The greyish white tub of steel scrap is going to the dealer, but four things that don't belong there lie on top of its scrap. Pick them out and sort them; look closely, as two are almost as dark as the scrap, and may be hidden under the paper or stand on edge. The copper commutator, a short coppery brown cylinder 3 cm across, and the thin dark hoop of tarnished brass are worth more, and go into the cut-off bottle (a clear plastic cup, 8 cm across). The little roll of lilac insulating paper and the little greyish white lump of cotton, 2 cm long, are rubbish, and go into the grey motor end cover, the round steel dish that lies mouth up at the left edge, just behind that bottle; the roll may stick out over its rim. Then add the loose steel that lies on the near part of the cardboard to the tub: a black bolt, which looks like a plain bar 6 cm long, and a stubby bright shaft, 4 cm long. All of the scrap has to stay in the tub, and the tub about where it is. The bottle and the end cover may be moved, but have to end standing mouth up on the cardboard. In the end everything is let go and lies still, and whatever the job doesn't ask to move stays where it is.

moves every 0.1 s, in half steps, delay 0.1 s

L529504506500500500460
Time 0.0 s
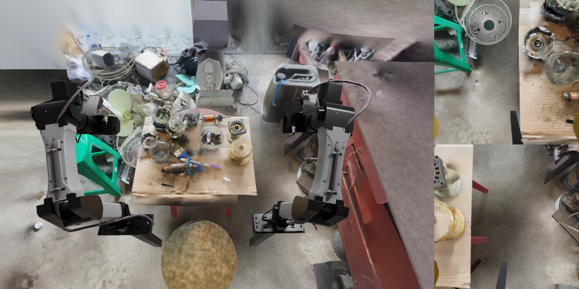C560 R580670367498588548600501503094 L403673363499590544600500503094

L557510513500500500460
L552508513500498500460
L552504513503494500475
L557504516503492500487
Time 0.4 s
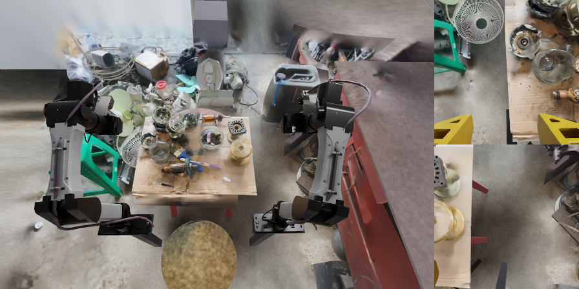C560 R580670367498588548600501503094 L412676365501590543600499500032

L569508516503492500500
L570510518501490501500
L570514520501488501500
L565514522501488501500
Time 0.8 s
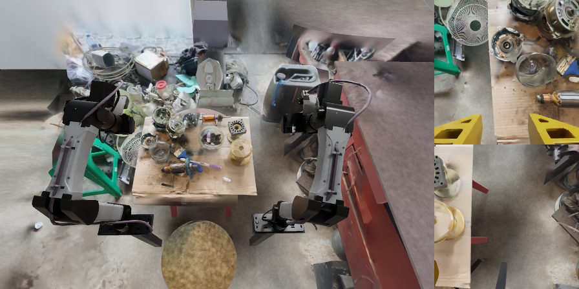C560 R580670367498588548600501503094 L427678367501590543600500498031

L568512522501488501500
L571510522501488501500
L571504525506488500500
L572496529509488498500
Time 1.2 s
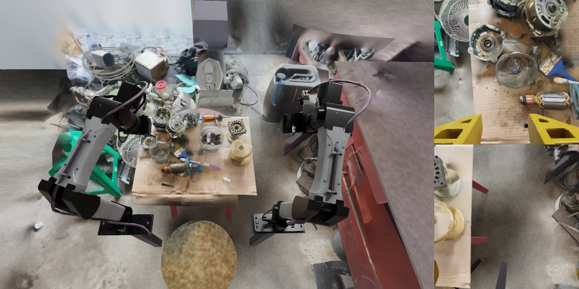C560 R580670367498588548600501503094 L439683369499592538600502499031

L575486532511488498500
L575484532511490498500
L576488531511490498500
L576490531511490498500
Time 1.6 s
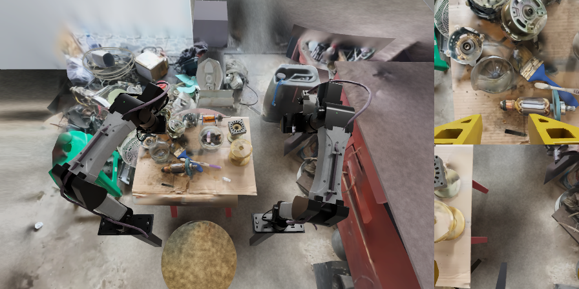C560 R580670367498588548600501503094 L451685372497592539600502501031

L576488531510492496500
L576488531510492496500
L571488528510492496500
L561490523509492498500
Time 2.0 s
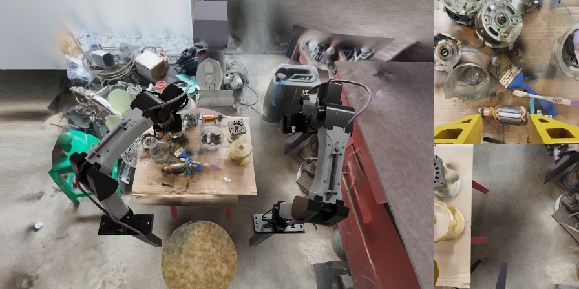C560 R580670367498588548600501503094 L464687375497592540600502502031

L550488519509494498500
L533484516509494498500
L529482514509496498500
L526482514509496498500
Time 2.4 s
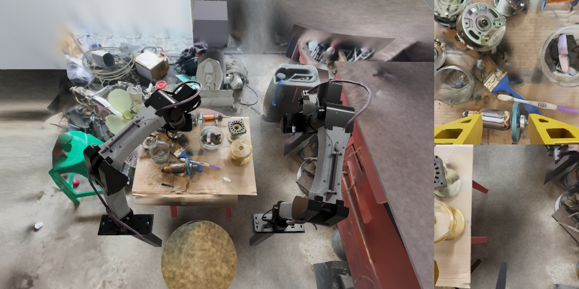C560 R580670367498588548600501503094 L470688376496592540600502504031

L528484513507498499500
L525488513507498499500
L525486513507498499500
L523484514506498497500
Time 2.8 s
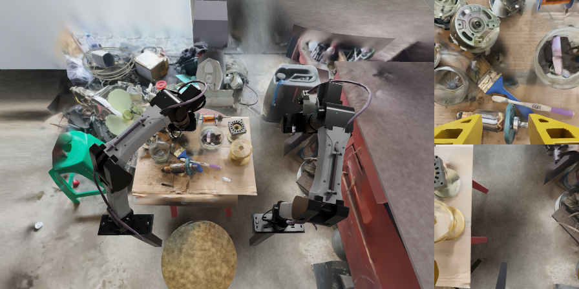C560 R580670367498588548600501503094 L474689377496592540600502505031

L525484513506498497500
L521486511506500497500
L515486508507500499500
L511484506507500499500
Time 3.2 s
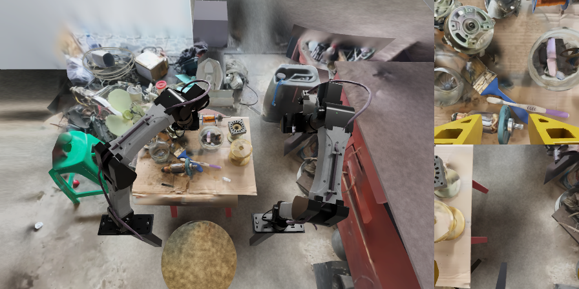C560 R580670367498588548600501503094 L476689378496592539600502505031

L510482508509500498500
L508482509507500499500
L507482507507500499500
L507486507506500497500
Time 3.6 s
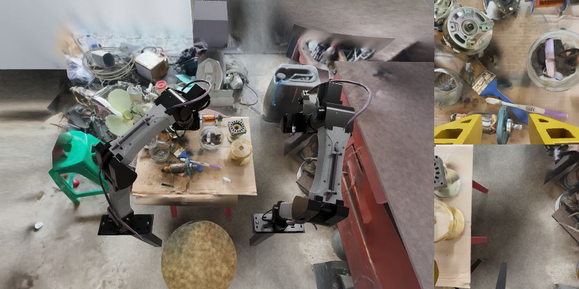C560 R580670367498588548600501503094 L477687379496591541600502505031

L503494503
L503496503
L503498503
hold
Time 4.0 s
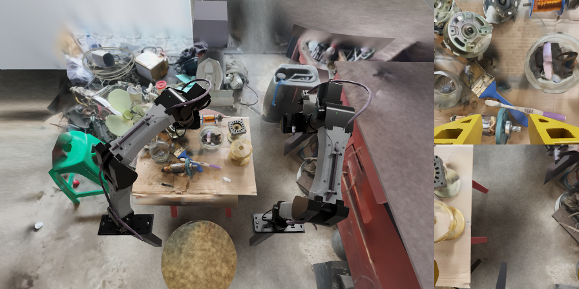C560 R580670367498588548600501503094 L477687379496591542600502505031

hold
hold
hold
L508510503500510503500
L515518505500522506500
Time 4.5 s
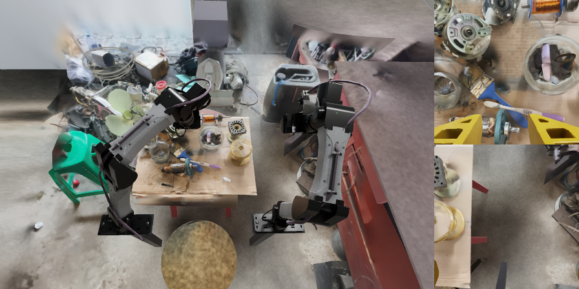C560 R580670367498588548600501503094 L478686380498590543600500505031

L522534507497534511500
L524550503492546518500
L525562501489552521500
L528566499488556522500
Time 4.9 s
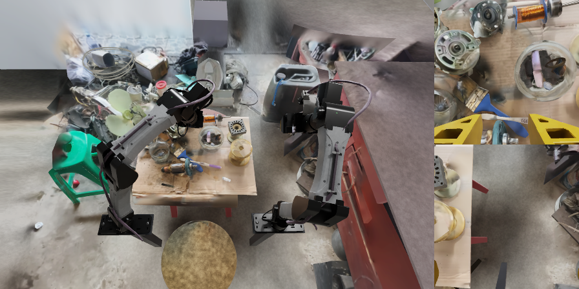C560 R580670367498588548600501503094 L482689383502589546599504489031

L530566497488558522500
L533564497488558519500
L533564497488558519500
L531566496488558519500
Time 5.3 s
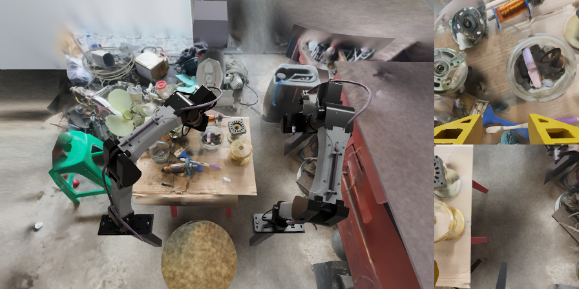C560 R580670367498588548600501503094 L487695386506589545593511465031

L531566496488558519500
L533566495488560519500
L533564495489560518500
L534562496489560518500
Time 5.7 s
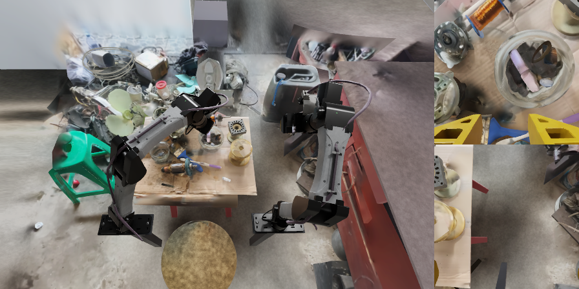C560 R580670367498588548600501503094 L492703388510591541580518442031

L533560495489560518500
L534554496489558515500
L530534497494544508500
L531518499497540503500
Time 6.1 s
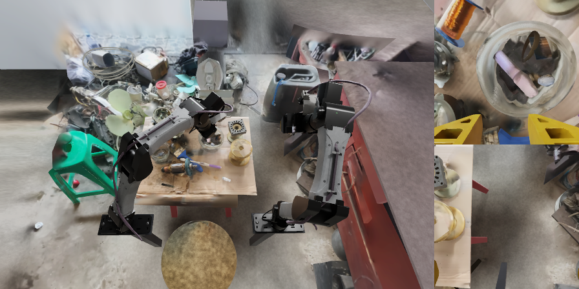C560 R580670367498588548600501503094 L495712388509593535561522424031

L530512500496536501500
L527516500496534501500
L524520497494530503500
L517516495494524503500
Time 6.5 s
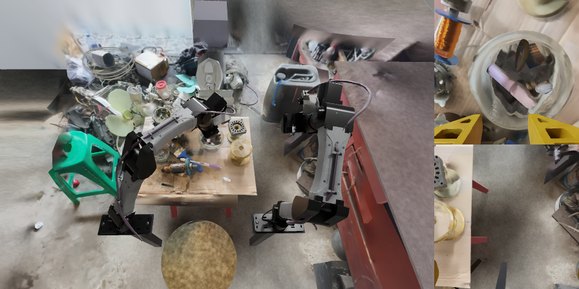C560 R580670367498588548600501503094 L498714389511594533550524417031

L519512497494522500500
L520512495494522500500
L520514495494524500500
L517516495493522501500
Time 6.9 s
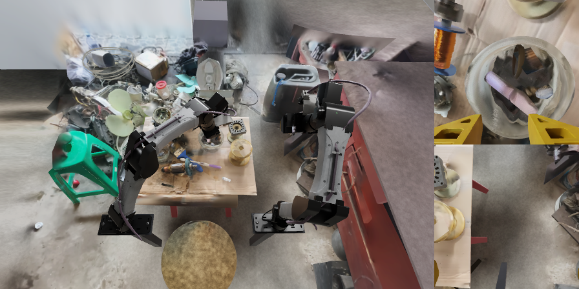C560 R580670367498588548600501503094 L500715391513594533543525413031

L515512492494516500500
L510508491494512500500
L509504489494508497500
L508504490494508497500
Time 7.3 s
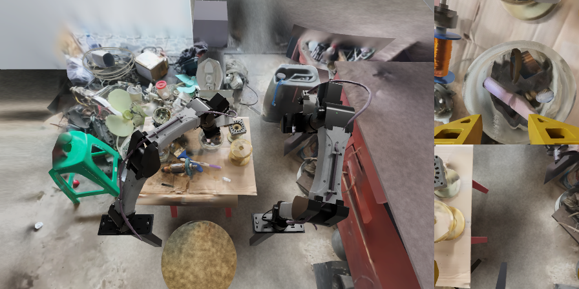C560 R580670367498588548600501503094 L501717391513594532539525411031

L508504490494506497500
L508504490494506497500
L506504492494506497500
L505504493496504498500
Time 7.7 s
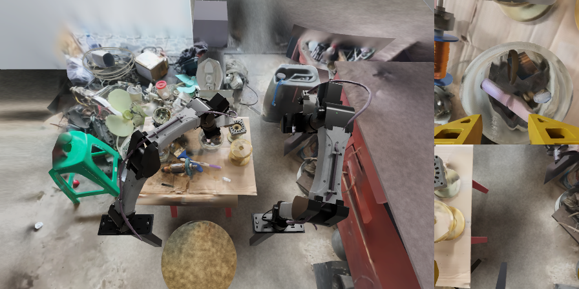C560 R580670367498588548600501503094 L502717390514594530537523410031

L502502496
hold
hold
hold
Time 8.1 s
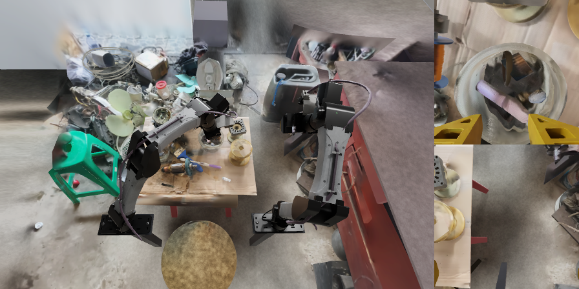C560 R580670367498588548600501503094 L502717389515595529536522409031

hold
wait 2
L490526495506502500485
L481552491510506502485
L471550480504506507493
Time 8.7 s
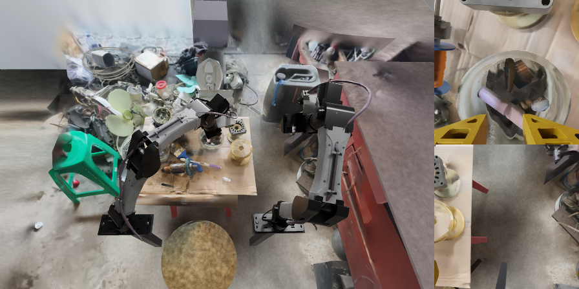C560 R580670367498588548600501503094 L503723390517594531536523410017

L468528480512508505500
L479506495526510496500
L476496492521506500500
L479496500513502502500
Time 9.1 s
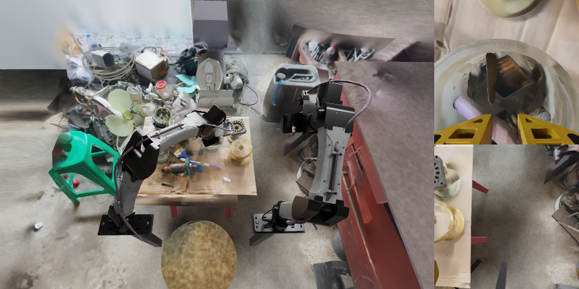C560 R580670367498588548600501503094 L501731388519592535531528409016

L488494511510500502500
L491494514508498500500
L489500515507498502500
L491506517507498502500
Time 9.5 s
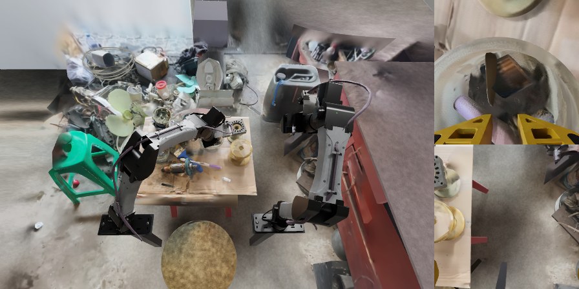C560 R580670367498588548600501503094 L501731390520591537530530410016

L492510515507498502500
L492514515
L491520514
L491518514
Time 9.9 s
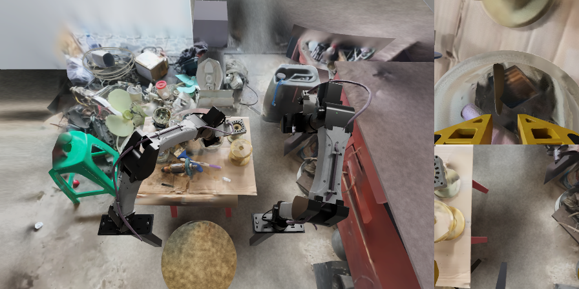C560 R580670367498588548600501503094 L503732391521590538530531410016

L492510518504496502500
L495500518506496500500
L494498517506496500500
L492498515506496500494
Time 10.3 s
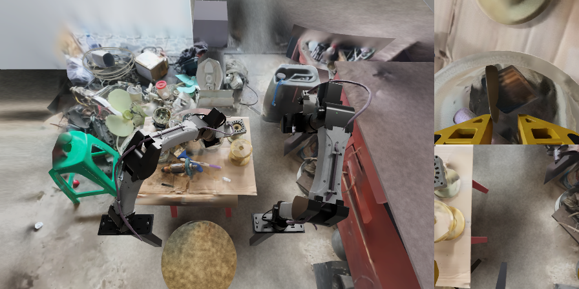C560 R580670367498588548600501503094 L503733391521590538530531410016

L492498515506496500494
L492498515504496502500
L491500514
L491500514
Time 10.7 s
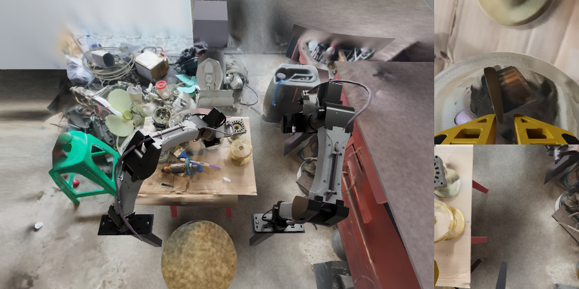C560 R580670367498588548600501503094 L503733392521590539530532410011

L492500512
L492500510503498500489
L494500505500498500489
hold
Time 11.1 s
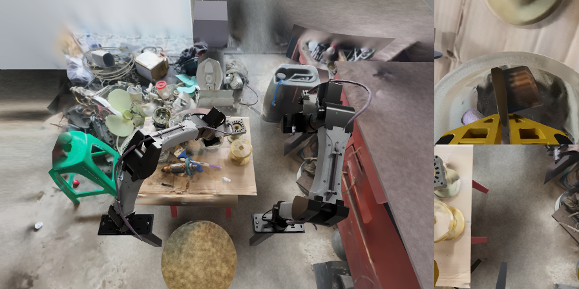C560 R580670367498588548600501503094 L502733393520589541531533411004

hold
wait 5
L498486504501500499497
L496474514503500497497
L491462514
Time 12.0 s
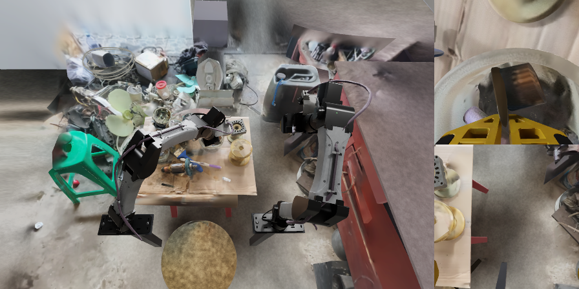C560 R580670367498588548600501503094 L501733394519589540531533411004

L487454509
L483444499
L481428493
L479400492506502495497
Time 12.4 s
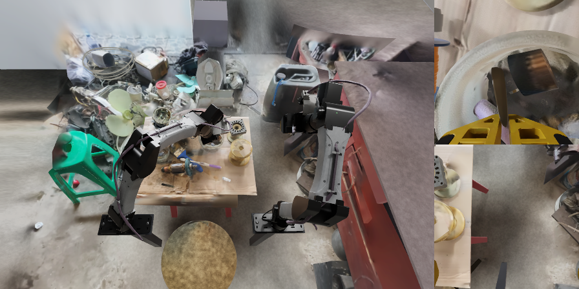C560 R580670367498588548600501503094 L498731394517591539531532411004

L478380493506502495497
L464366490505502493497
L448362485503502492497
L433394477497502494497
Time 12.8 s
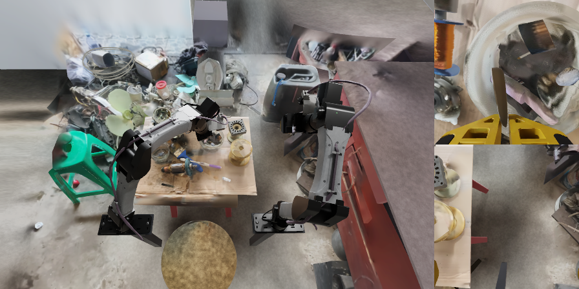C560 R580670367498588548600501503094 L490718391513593535531530410004

L432428475493504495497
L431462468489506499497
L427484461484506501497
L423496454481506503497
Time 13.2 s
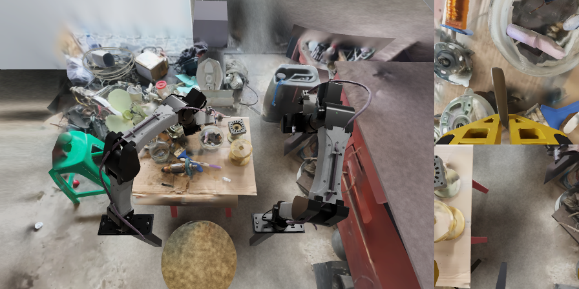C560 R580670367498588548600501503094 L478711389510595530532525409004

L420502451480506505497
L451498461487508501497
L451498461489508499497
L441500456484508501497
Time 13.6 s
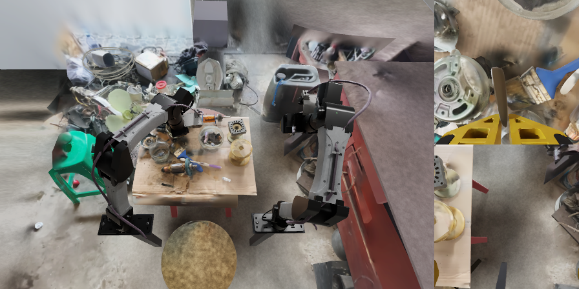C560 R580670367498588548600501503094 L467713385506598521531518407004

L425502450481506503497
L447498462489506499497
L451500461489506499497
L448502458486506499497
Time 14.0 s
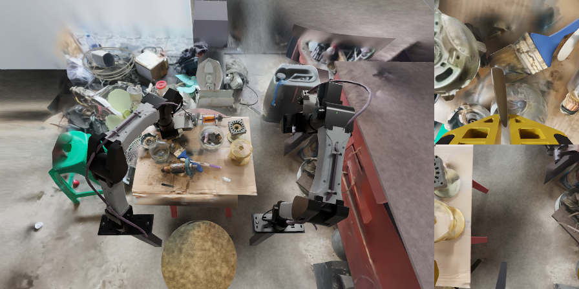C560 R580670367498588548600501503094 L456714381503599513530512405004

L441502456484506501497
L448502461487506501497
L470498467492506500497
L477496469493506498497
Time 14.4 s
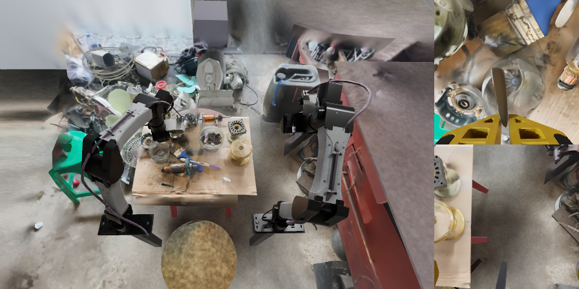C560 R580670367498588548600501503094 L447716378500600506530505405004

L479496471493504498497
L476498470493504498497
L479498471494504497497
L482496471494504497497
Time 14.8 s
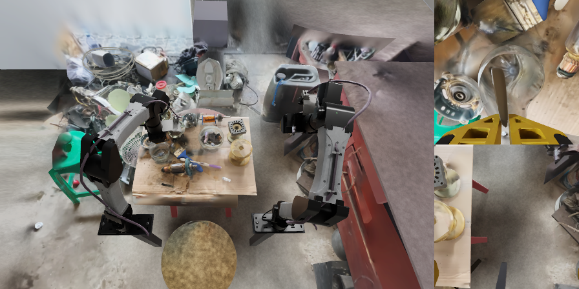C560 R580670367498588548600501503094 L443717376498600502529503404004

L484496471494504497497
L486494472494504497497
L484496471494502497497
L490496474
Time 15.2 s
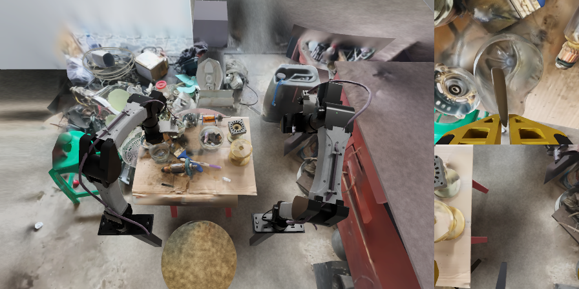C560 R580670367498588548600501503094 L440717375498600500529500404004

L494494476
L498494477
L500492479
L500494479
L500494479
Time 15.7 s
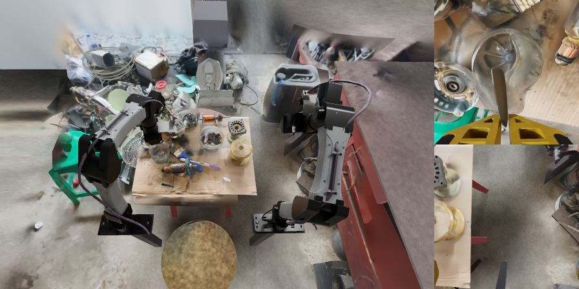C560 R580670367498588548600501503094 L439717374498600499529500404004

L502494485
L502496490
L503500494
L502502496
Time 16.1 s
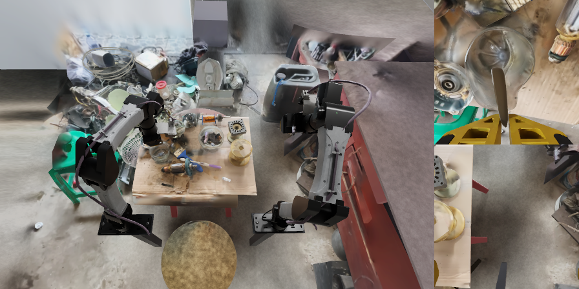C560 R580670367498588548600501503094 L440716373499600499528499404004

hold
hold
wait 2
L501524499
L504550496501502501497
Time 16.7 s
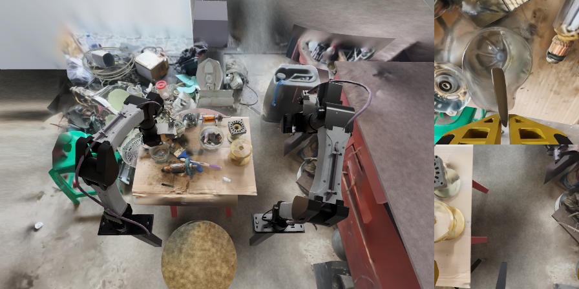C560 R580670367498588548600501503094 L440717372499600498528498404004

L503566494
L503562494
L503550497
L504534502
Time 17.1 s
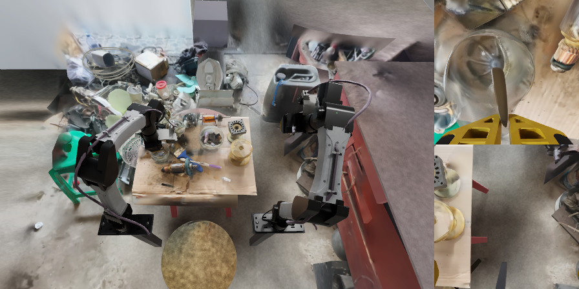C560 R580670367498588548600501503094 L439727371499600499528499404004

L504530502
L504532502
L504534502
L503530500
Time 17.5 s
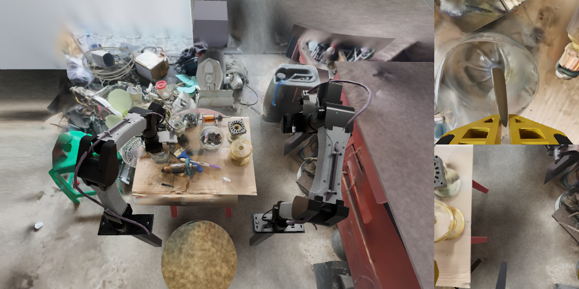C560 R580670367498588548600501503094 L439730371500600500528500404004

L504530502
L503534500
L504536502
L504536499
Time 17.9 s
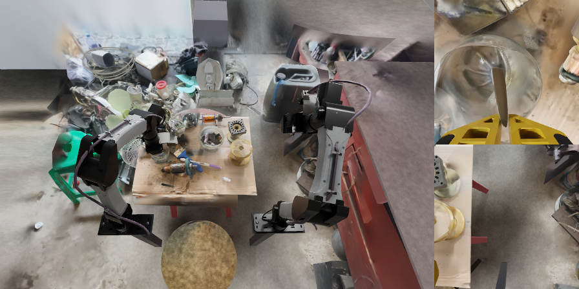C560 R580670367498588548600501503094 L439732371500600501528501404004

L504534499494502503497
L503530497494500503497
L503524500
L504522499
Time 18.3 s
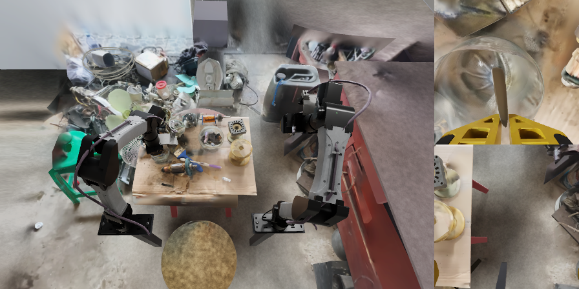C560 R580670367498588548600501503094 L439733371500600501528501404004

L506522500
L506522500
L503518500
L503510500
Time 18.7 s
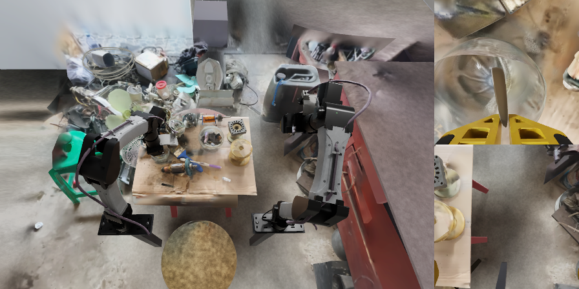C560 R580670367498588548600501503094 L439736371499600499528499404004

L503502500
hold
hold
hold
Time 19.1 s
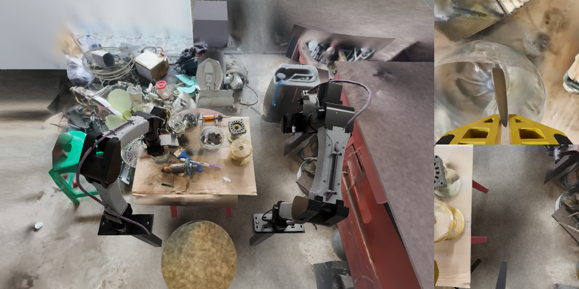C560 R580670367498588548600501503094 L440736371499600498528499404004

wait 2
L500500500500500500514
L500500500500500500511
L500500500500500500507
hold
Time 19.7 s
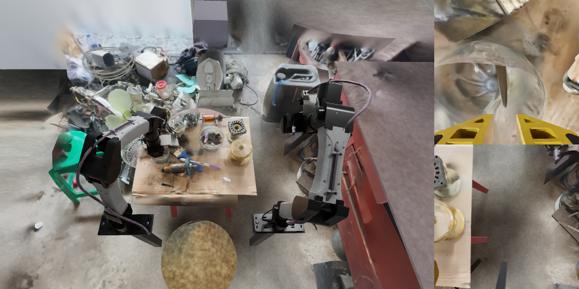C560 R580670367498588548600501503094 L440736371499600498528499404014

hold
hold
L505468514504500499500
L509434527511500498500
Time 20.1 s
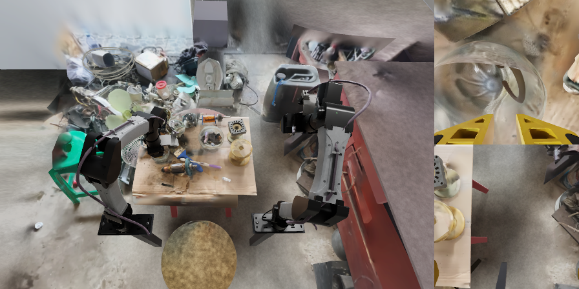C560 R580670367498588548600501503094 L440736371499600498528498404014

L510410532513500496500
L508398530513500496500
L508386515509500498500
L511374509509500498500
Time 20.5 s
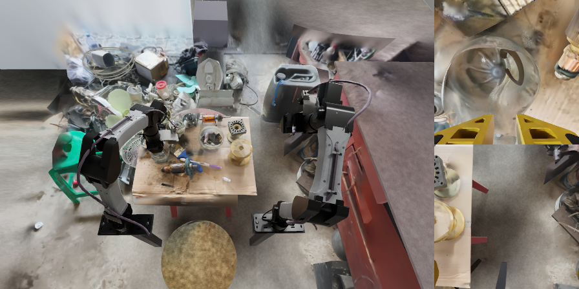C560 R580670367498588548600501503094 L440725371498600495528496404014

L530396516512494486528
L549424521514488477528
L565452522512480465514
L581464524509476457500
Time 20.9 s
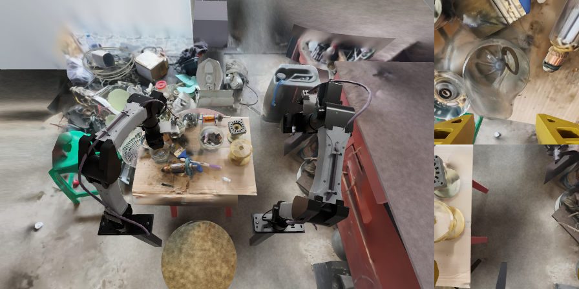C560 R580670367498588548600501503094 L445715373504600498532496405042

L593472529508474452500
L599476529508472449500
L573480518503480462500
L572488511498480462500
